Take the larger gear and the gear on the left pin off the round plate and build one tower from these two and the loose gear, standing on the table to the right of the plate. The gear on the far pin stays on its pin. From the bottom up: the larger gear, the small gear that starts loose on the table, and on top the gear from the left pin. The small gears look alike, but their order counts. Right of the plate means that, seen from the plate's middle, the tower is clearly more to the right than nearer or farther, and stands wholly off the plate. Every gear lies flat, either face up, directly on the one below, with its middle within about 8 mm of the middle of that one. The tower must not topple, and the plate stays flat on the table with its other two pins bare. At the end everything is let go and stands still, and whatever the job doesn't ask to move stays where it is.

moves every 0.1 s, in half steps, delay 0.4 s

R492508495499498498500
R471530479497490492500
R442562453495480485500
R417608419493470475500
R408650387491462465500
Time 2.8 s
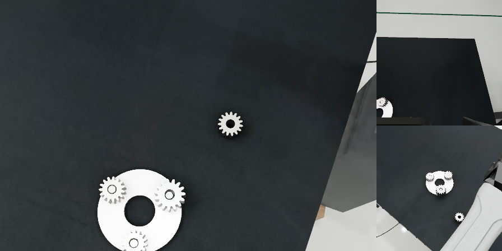C575 R509642339429565527534498594074

R418680357491456458500
R441702338494454453500
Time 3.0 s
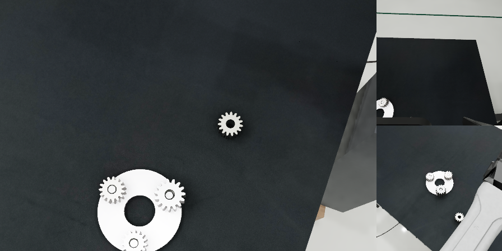C575 R506644336428565524530498595074

R469714328497454452500
R501714327501454455500
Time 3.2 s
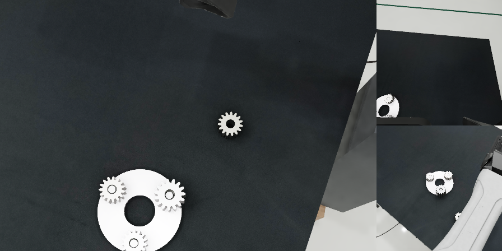C575 R497653327431571514518498598074

R530706342503458456500
R552686368506464459500
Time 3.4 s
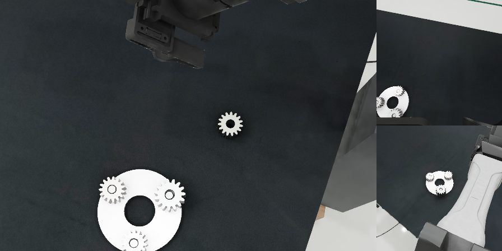C575 R489668314437578504504498600074

R563658405506474464500
R556614443505484473500
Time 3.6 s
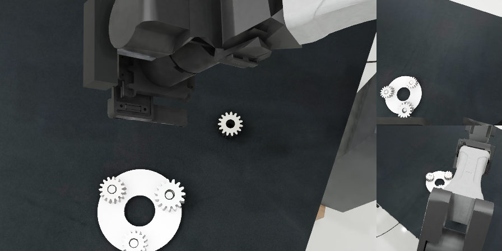C575 R486684298446584495489498599074

R543570478504494482500
R532544499502500487500
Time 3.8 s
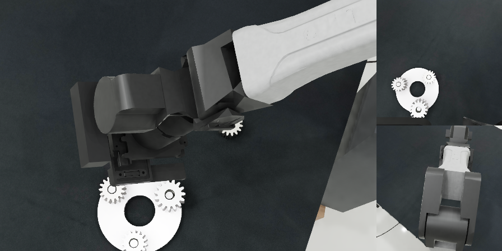C575 R488698285455589490476498597074

R528536507502502489500
R528538507502502489500
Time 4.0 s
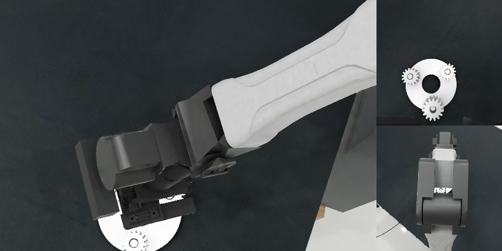C575 R491706277461591488469499595074

R528538507502502489500
R531538508502502489500
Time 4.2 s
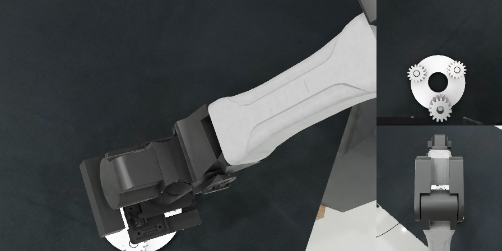C575 R492707276461591488468499595074

R528534507502502489500
R518522504502500493500
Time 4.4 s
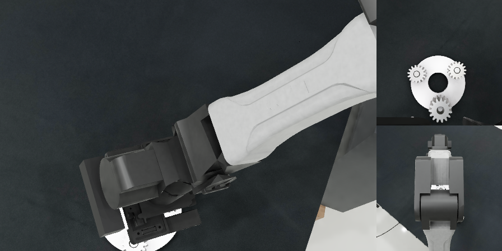C575 R491707276461591488468499595074

R506508500
hold
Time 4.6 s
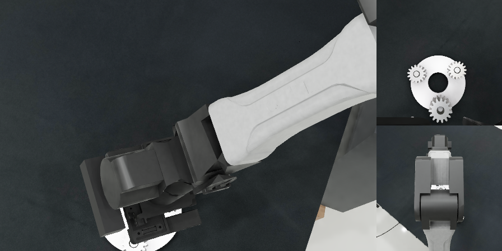C575 R493709277463592489469499595074

hold
hold
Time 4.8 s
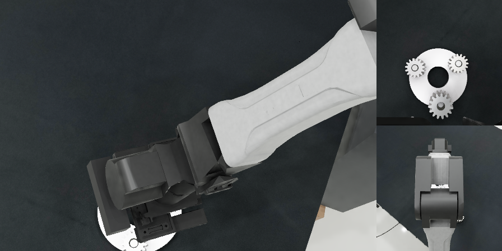C575 R495711277465593490469499595074

R496524501
R492546503500502500500
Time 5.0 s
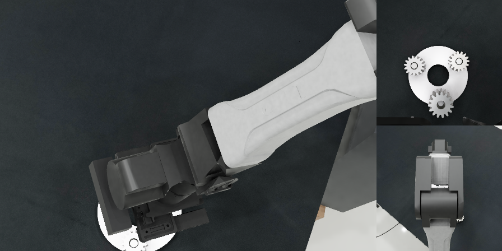C575 R495712278465593490469499595074

R497566503
R502572506502502493500
R500556506
R498540505
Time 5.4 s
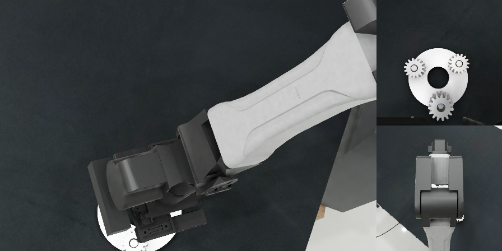C575 R493714277463592489469499595074

R493518505
R495506504
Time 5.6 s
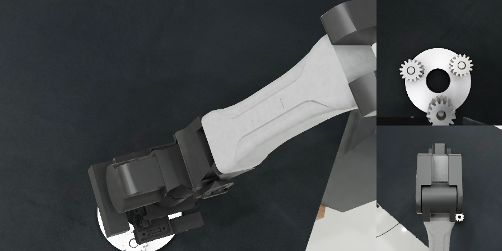C575 R494721277465593489469499595074

R495502504500502500484
R495500504500502500484
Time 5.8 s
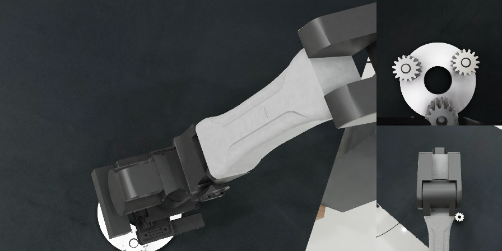C575 R494725277466594490469499595074

R495500504
hold
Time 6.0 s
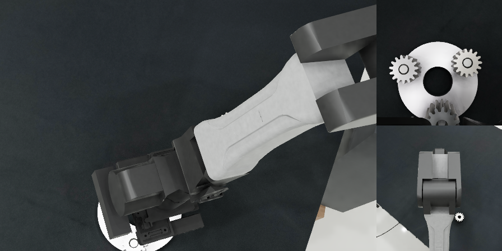C575 R494726277466594490469499595074

R496500501
R494498502
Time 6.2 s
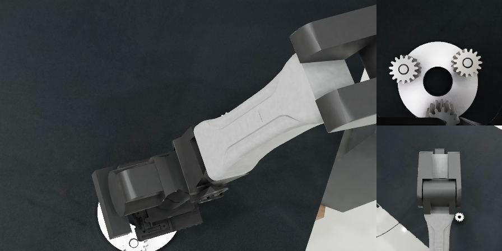C575 R494726278466594491470499595054

R494498502
R494498502
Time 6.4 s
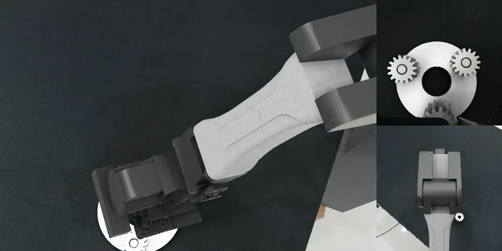C575 R494726277466594490470499595059

R494496502499500503477
R494496502499500503477
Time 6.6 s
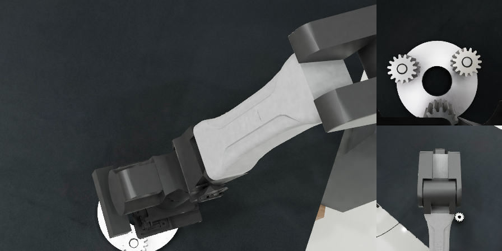C575 R494726277467594490470499595058

R495496498499498503487
R496496499501500502489
R496496499501500502489
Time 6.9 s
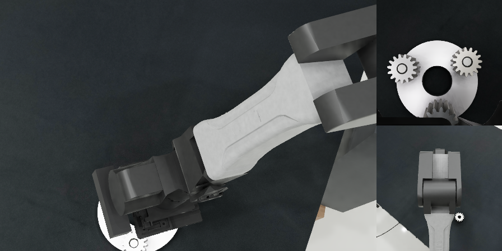C575 R494726278467594490470499595048

R495496498501498502489
R479458495498500511490
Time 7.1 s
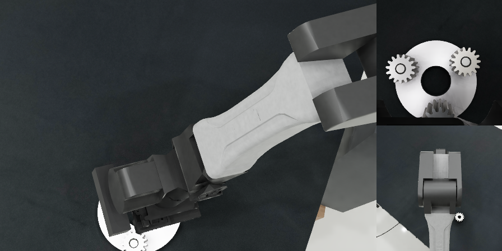C575 R494726278467594490470500595047

R464420490495500521490
R467404491493500522490
R469390492493500522490
R475374503495502521490
R477362513493504522490
R475384541494512519490
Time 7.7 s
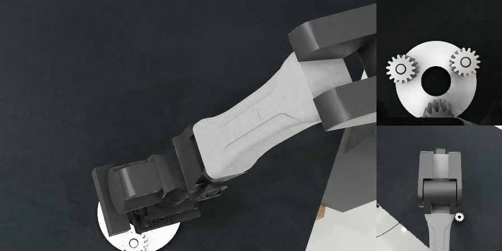C575 R494724278466593490470500595047

R473418565497518514490
R479450582501522508490
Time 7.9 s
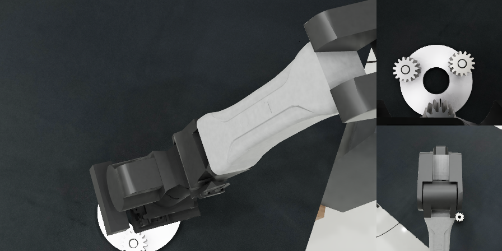C575 R494719278465593489470500595047

R487482581501522502490
R484498574501520504490
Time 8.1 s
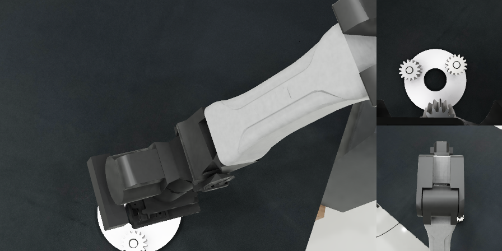C575 R492710280460591488472500596047

R487514571503520501490
R495518551502514499490
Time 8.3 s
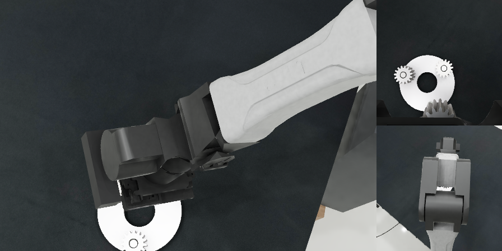C575 R491708287460591491479500598047

R508542533502508493490
R511552517502504493490
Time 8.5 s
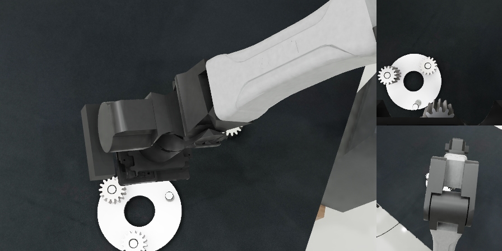C575 R489708293460591494485500599047

R513554512502502495490
R517550513504502492490
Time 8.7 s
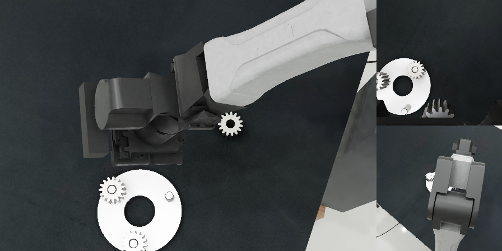C575 R488710298459591496491500600047

R517540513502502493490
R513528512
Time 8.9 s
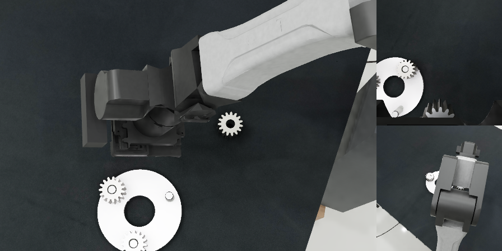C575 R488714300460591496492500600047

R510520509
R511518507
